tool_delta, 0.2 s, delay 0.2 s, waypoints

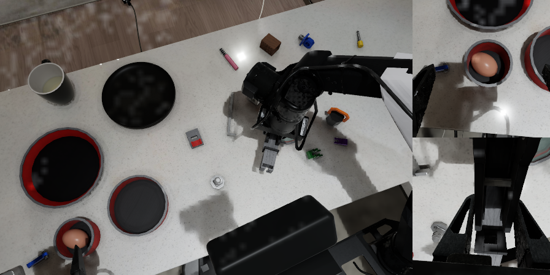R 161 633 220, 1 100 -2, 96 -2 -30, 34. L -286 561 -53, -32 62 71, 91 0 42, 101. Camera 718, 0 95 32, 100 0 0

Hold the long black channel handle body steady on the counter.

R447486532500501467466 L500499500500500500500
